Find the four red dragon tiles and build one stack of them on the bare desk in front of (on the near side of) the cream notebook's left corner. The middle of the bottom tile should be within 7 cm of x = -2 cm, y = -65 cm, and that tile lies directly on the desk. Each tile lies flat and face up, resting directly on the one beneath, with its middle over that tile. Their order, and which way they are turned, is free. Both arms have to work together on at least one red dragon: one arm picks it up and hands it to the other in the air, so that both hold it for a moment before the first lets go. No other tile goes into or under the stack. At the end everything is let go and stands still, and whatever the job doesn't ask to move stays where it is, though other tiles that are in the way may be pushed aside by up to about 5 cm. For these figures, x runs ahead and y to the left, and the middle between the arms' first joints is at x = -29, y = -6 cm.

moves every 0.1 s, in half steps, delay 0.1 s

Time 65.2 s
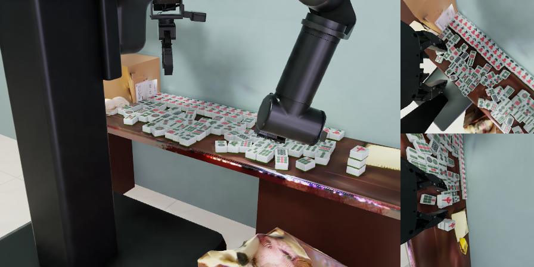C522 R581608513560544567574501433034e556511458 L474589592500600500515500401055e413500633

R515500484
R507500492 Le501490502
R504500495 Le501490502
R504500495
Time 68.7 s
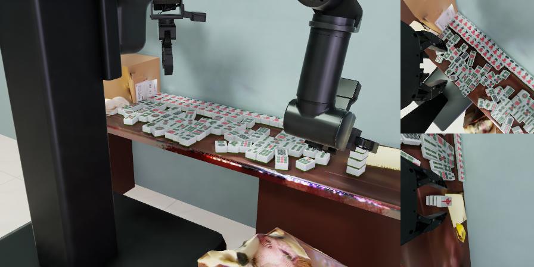C522 R608610506562543565572499431045e557508458 L474589592500600500515500401055e413499634

R470430467
R477440470
R481462482
R490482493
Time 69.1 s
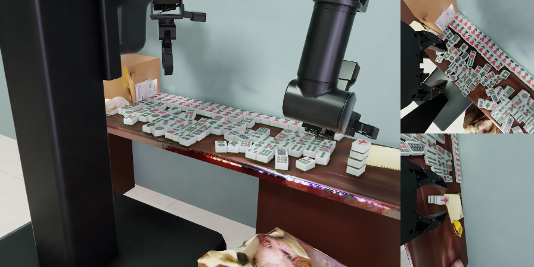C522 R603599501562543565573500431045e557500455 L474589592500600500515500401055e413499634

R498494494
hold
hold
hold
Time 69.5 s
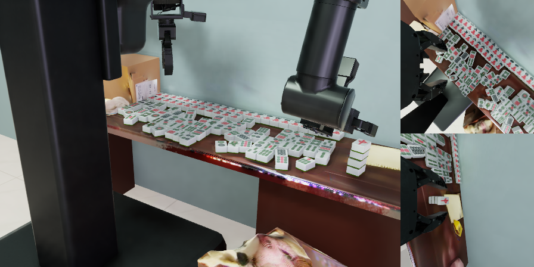C522 R602598500562544565572500431045e557498455 L474589592500600500515500401055e413499634

hold
hold
hold
hold
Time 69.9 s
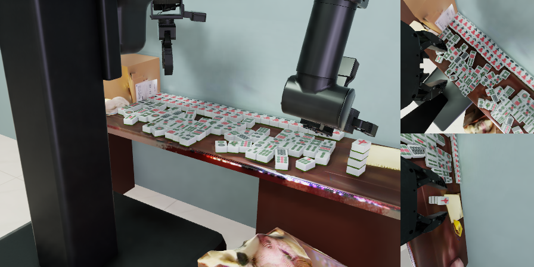C522 R602598500562544565572500431045e557498455 L474589592500600500515500401055e413499634

hold
hold
hold
hold
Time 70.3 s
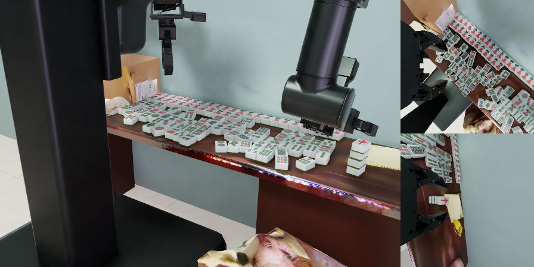C522 R602598500562544565572500431045e557498455 L474589592500600500515500401055e413499634

hold
hold
hold
hold
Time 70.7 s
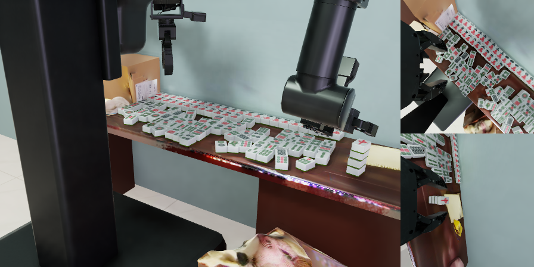C522 R602598500562544565572500431045e557498455 L474589592500600500515500401055e413499634

done
